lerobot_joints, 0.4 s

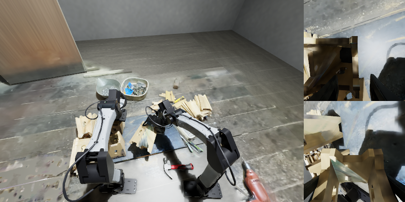R joints 34 97 73 -35 -33 49, 287 75 158, 4 69 -72, -9 -72 -69, 82. L joints 4 81 77 -62 -3 6, 325 261 202, 40 7 -91, 0 -100 -8, 47. Camera -121 55 862, 67 1 -75, 4 -100 2
{"right_j1.pos": 34.3, "right_j2.pos": 97.4, "right_j3.pos": 72.8, "right_j4.pos": -35.3, "right_j5.pos": -33.2, "right_j6.pos": 49.2, "right_grip.pos": 84, "left_j1.pos": 4.0, "left_j2.pos": 81.3, "left_j3.pos": 77.4, "left_j4.pos": -62.3, "left_j5.pos": -2.6, "left_j6.pos": 5.6, "left_grip.pos": 48}

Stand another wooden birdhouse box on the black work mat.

{"right_j1.pos": 35.5, "right_j2.pos": 94.6, "right_j3.pos": 70.0, "right_j4.pos": -26.9, "right_j5.pos": -37.5, "right_j6.pos": 31.1, "right_grip.pos": 42, "left_j1.pos": 4.0, "left_j2.pos": 81.3, "left_j3.pos": 77.4, "left_j4.pos": -62.3, "left_j5.pos": -2.5, "left_j6.pos": 5.6, "left_grip.pos": 47}
